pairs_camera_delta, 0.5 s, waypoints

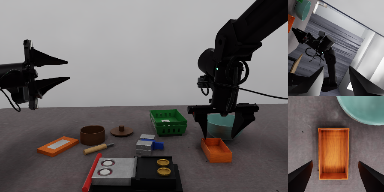R 193 99 646, 2 89 47, 100 -3 1, 69. L -194 -62 608, 96 -13 23, -18 -96 22, 38. Camera 307, 0 -97 -23

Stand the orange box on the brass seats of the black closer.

R: position x=-3 y=+34 z=+18 rotation rx=+0.6 ry=-0.3 rz=+0.8 grip=+1 | L: position x=+0 y=+0 z=+0 grip=+1
